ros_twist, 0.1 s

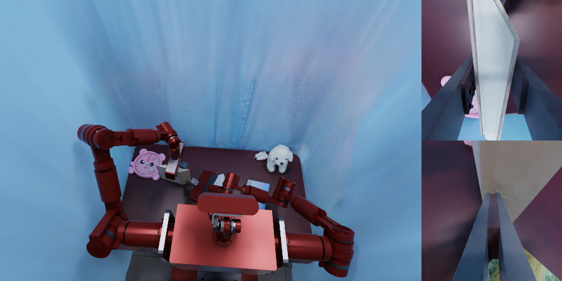R 334 180 76, 38 66 -65, 90 -41 11, 0. L 349 235 187, 7 10 -99, -99 14 -5, 24. Camera -140 38 1222, 55 3 -83, 7 -100 1

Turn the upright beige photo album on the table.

right_twist: {linear: {x: -0.018, y: 0.005, z: 0.008}, angular: {x: 0.01, y: -0.02, z: -0.39}}
right_gripper: {position: 0.000}
left_twist: {linear: {x: 0.001, y: 0.003, z: 0.004}, angular: {x: 0.01, y: -0.03, z: -0.45}}
left_gripper: {position: 0.008}
